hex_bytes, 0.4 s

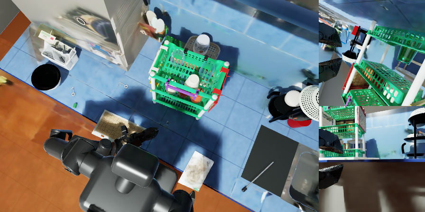R 213 1433 -166, 28 0 96, -1 100 0, 26. L -12 1272 201, 92 -7 39, -22 -91 34, 26. Camera 1435, 0 96 27, 100 0 0

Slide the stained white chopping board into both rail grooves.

805802956800800800B56800800800800800800B6C
